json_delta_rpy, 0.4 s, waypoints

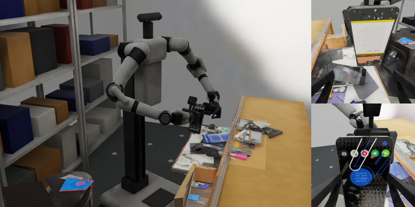R 394 -14 188, -16 96 -21, 99 16 -3, 71. L 399 68 161, 12 -98 -15, -99 -12 -2, 89. Base. Camera 1298 -1429 862, -61 72 -34, 76 65 0

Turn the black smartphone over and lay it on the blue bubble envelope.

{"right": {"position": {"x": 7.9, "y": 7.6, "z": 7.7}, "rotation": {"roll": 9.1, "pitch": 0.5, "yaw": -2.8}, "grip": 0.34}, "left": {"position": {"x": -1.2, "y": -35.9, "z": 0.0}, "rotation": {"roll": -0.7, "pitch": 0.7, "yaw": 0.0}, "grip": 1.00}}
